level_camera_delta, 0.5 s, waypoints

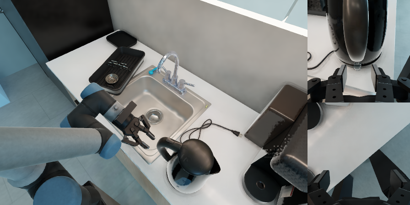R 299 442 -52, 0 100 -1, 5 -1 -100, 85. L -30 609 285, 72 55 -43, -51 0 -86, 35. Camera 746, -1 79 62, 100 1 0

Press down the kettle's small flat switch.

R500500500 L530554482495500491497
